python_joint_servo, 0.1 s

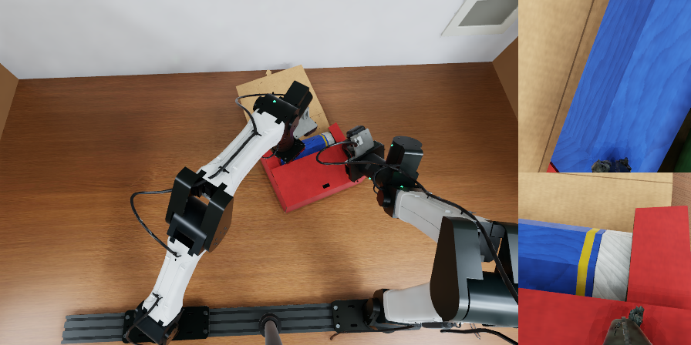R joints -8 96 37 23 -30 -21, 410 -220 89, 76 40 -51, 47 -88 1, 0. L joints -36 138 125 -65 3 15, 415 -60 70, 12 -16 -98, -78 -63 1, 0. Camera 68 20 797, 37 -1 -93, -4 -100 -1
right.servo_j([-0.146, 1.679, 0.645, 0.403, -0.531, -0.363])
right.gripper.move(0.000)
left.servo_j([-0.627, 2.411, 2.179, -1.143, 0.057, 0.270])
left.gripper.move(0.000)

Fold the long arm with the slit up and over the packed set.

right.servo_j([-0.134, 1.656, 0.661, 0.347, -0.519, -0.356])
left.servo_j([-0.628, 2.421, 2.204, -1.151, 0.052, 0.270])
